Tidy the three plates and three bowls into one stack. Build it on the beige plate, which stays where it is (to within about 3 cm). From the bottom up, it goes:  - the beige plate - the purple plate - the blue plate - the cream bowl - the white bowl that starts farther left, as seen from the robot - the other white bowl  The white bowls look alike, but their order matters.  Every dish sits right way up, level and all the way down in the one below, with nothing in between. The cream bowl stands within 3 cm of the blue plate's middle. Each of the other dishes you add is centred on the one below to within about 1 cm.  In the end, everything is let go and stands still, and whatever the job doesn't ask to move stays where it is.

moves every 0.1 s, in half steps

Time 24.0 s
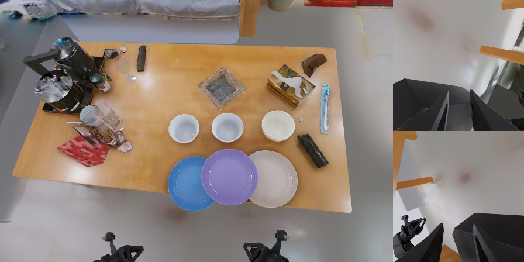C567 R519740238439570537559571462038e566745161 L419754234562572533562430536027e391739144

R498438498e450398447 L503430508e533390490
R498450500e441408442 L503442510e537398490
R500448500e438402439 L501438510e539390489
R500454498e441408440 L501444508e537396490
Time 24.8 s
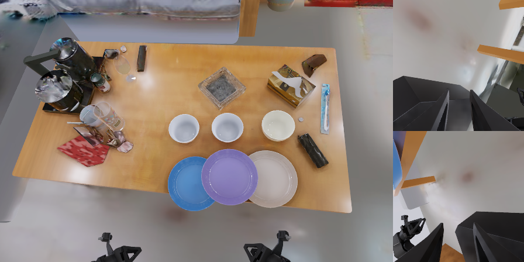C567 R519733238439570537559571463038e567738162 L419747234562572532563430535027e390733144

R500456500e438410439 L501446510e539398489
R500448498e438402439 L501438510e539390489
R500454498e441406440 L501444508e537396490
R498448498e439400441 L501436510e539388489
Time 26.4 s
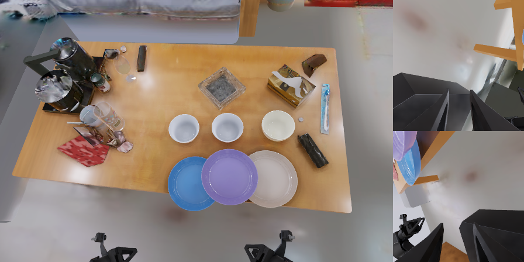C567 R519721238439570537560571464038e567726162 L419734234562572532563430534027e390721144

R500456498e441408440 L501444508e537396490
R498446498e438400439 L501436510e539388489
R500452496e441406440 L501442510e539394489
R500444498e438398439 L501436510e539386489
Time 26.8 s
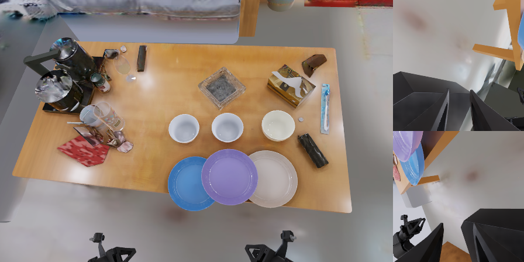C567 R519718238439570537559571463038e567723162 L419731234562572532563430535027e390718144

R498452498e439404441 L501442510e539392489
R498456500e438410439 L501448510e539398489
R500448498e438402439 L501440510e539390489
R500456498e441406440 L501444508e537396490
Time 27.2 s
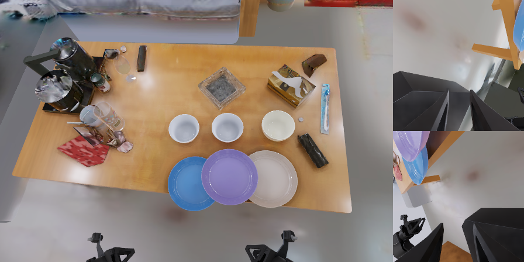C567 R519715238439570537560571464038e567720162 L419728234562572533563430534027e390715144

R500446498e439400441 L501436510e539388489
R500452498e441406440 L501442508e539394489
R498444498e438398439 L501436510e539386489
R498450498e439404441 L501442510e539392489
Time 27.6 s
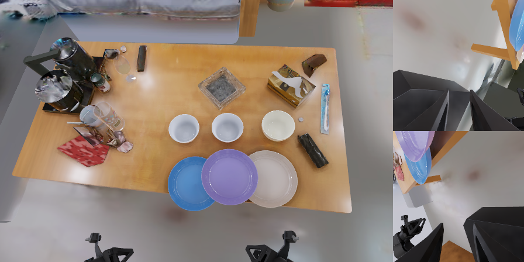C567 R519712238439570537559571463038e567717162 L419725234562572533563430535027e390712144

R500456500e438410439 L501448510e539398489
R500448500e438402439 L501440510e539390489
R500454498e441408440 L501444508e537396490
R500448498e438400439 L501436510e539388489
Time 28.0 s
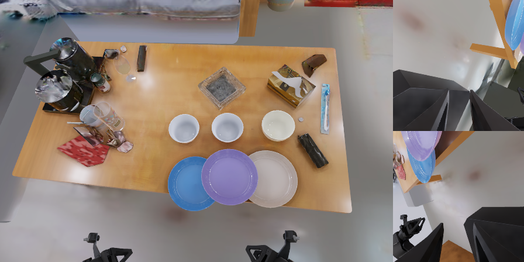C567 R519709238439570537560571463038e567714162 L419722234562572533563430534027e390709144

R500452498e441406440 L501444508e539394489
R500444498e438398439 L501436510e539386489
R498452498e439404441 L501442508e539392489
R498456500e438410439 L501448510e539398489
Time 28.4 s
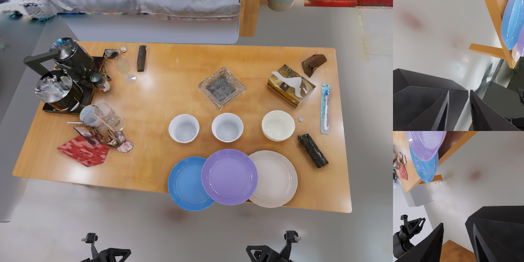C567 R519706238439570537560571464038e567711162 L419719234562572533563430534027e390706144

R500448498e438402439 L501440510e539390489
R500456498e441408440 L501444508e537396490
R500448498e438400439 L501436510e539388489
R500452498e441406440 L501444508e539394489
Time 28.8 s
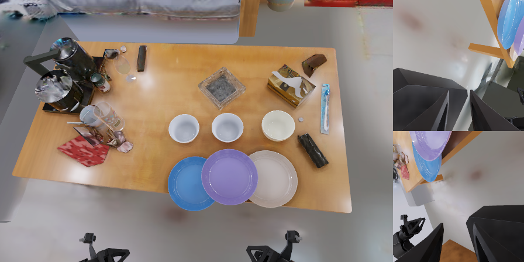C567 R519703238439570537560571463038e567708162 L419716234562572533563430535027e390703144

R500446498e438398439 L501436510e539386489
R498452498e438404439 L501442508e539392489
R500456500e438410439 L501448510e539398489
R500454498e438406439 L501444510e539394489
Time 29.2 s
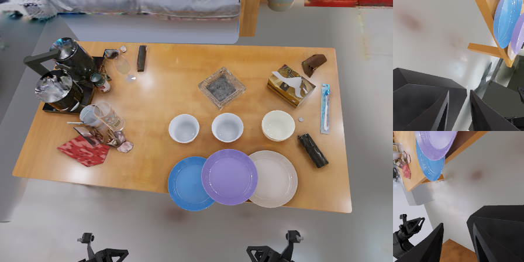C567 R519700238439570537560571464038e567705161 L419713234562572533563430534027e390700144

R500460498e441412440 L501448508e537400490
R500466498e441418440 L501454508e537406490
R500472496e441422440 L499460508e537412490
R497476492494504503500e445428442 L501466506e537418490
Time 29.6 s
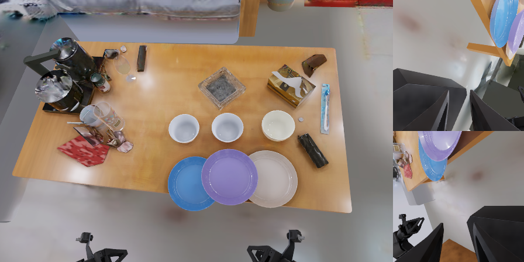C567 R519698238439570537561572465038e565703160 L420711234562571533564430532027e391697144

R497476494494504503500e452430449 L499468506e533422490
R498474496494502503500e458432455 L496466504e529426491
R497476494494504503500e465434460 L496466504e527430493
R499476494494504503500e469438461 L496468504e525436493
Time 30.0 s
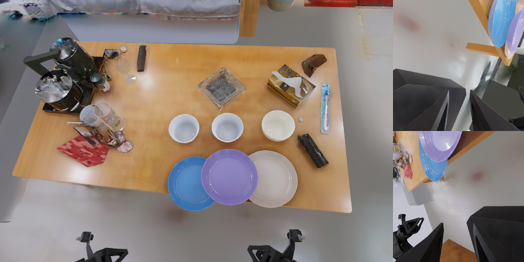C567 R520698238439570537561571466038e563702158 L420711235562571533563430532027e392695143

R495476493494504503500e476442467 L496470504e521440493
R497476494e485444474 L494470503e518444496
R497476492e485448478 L494470503e516448496
R495476491495502505500e486454480 L494470501e514454496
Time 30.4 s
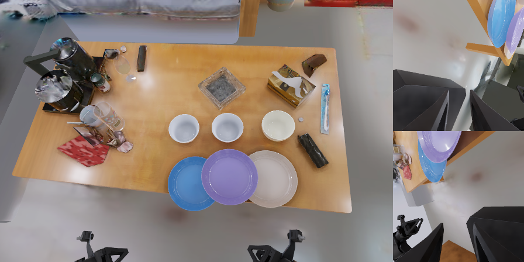C567 R520698238440570538561571465038e561699156 L420710235562571533563429532027e394693143

R495476491495502505500e486458484 L494472501e510458497
R495476493495502505500e487464489 L494472501e508462497
R493480493494502503500e489470491 L494476499e508468497
R493484493494500503500e489476491 L494482499e508474497
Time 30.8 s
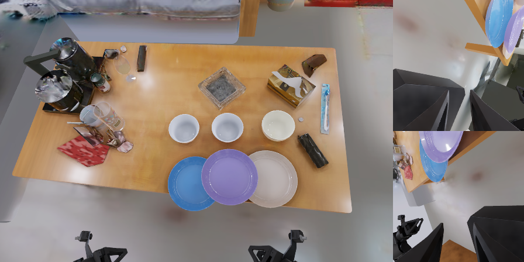C567 R520696238439570537561571464038e561696155 L420708235562571533563429532027e394690143

R493490493e489482491 L494486501e506480497
R493496495 L494492501
R496500498 L494498503
R496504498 L496500502
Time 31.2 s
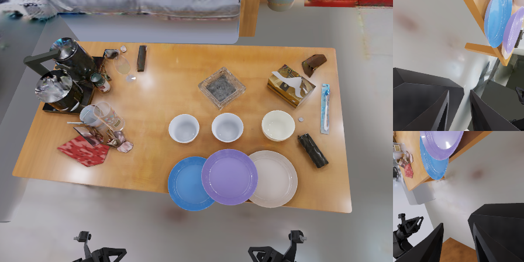C567 R520695238439570536560571464038e561695155 L420707235562571533563429533027e394689143

R496504498e487496489 L496502500
R496504498 L496502502
R494504499 L496500500
R494504499 L494500501
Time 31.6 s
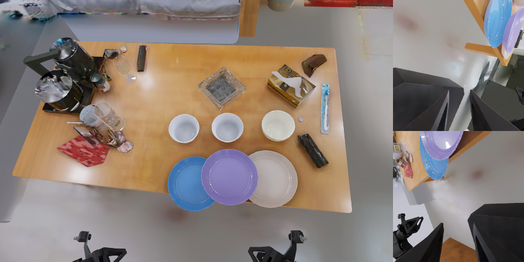C567 R520695238439571536560571464038e561695155 L420707235562571533563429533027e394689143

R494504499 L494500503
R496502498e493494489 L496500502
L496502500
R502504498e499492488 L496502502
R502504498e499492488 L494502501
R502504498 L494500501 B505498500
R502504498 L494502501 B509496500
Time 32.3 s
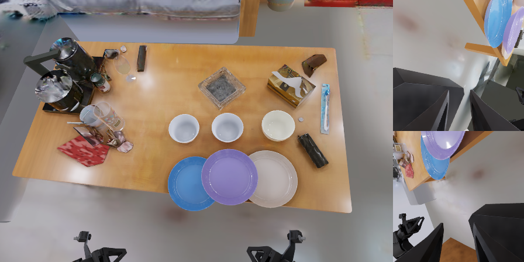C567 R519695238438570536560571464038e560695156 L420707235562571533563429533027e394689143

R502504498 L496502502 B514494500
R502502498 L496502500 B517493500
L494500503 B518492500
L494500503 B518491500
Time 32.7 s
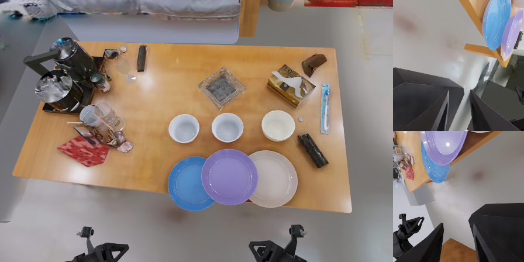C567 R520695241439570536560571464038e562695159 L422707238562571533563429533027e396689146

L494500503 B518491500
L496500502 B518491500
L496500502 B518491500
L494500503 B518491500
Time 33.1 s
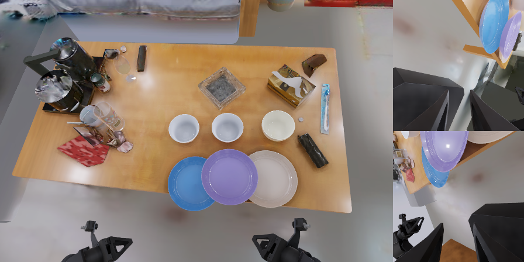C567 R523695246439570536560571463038e564695163 L425707243562571533563429533027e399689151

L494500503 B518492500
L494500503 B518492500
L494500503 B518492500
L494500503 B518491500
